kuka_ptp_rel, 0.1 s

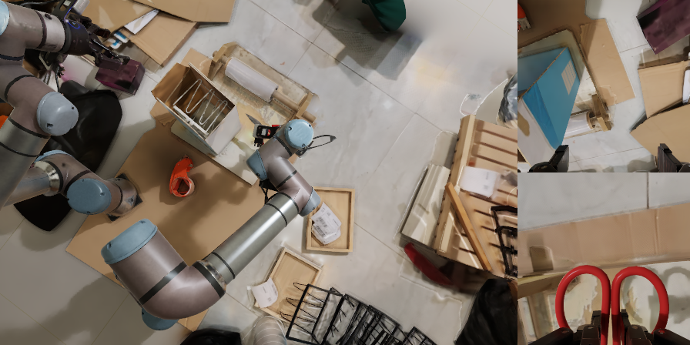R joints 97 -62 87 -114 -77 -98, 627 48 133, -4 23 -97, -96 -26 -3, 21. L joints 109 -114 107 -111 -99 17, 372 450 427, 49 1 -87, -3 100 0, 88. Camera 453 -96 1204, 5 7 -100, 82 -57 0

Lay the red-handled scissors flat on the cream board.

R: PTP_REL {A1 1.03, A2 1.84, A3 -1.96, A4 0.59, A5 -0.58, A6 -2.14}
R: GRIP(0.0)
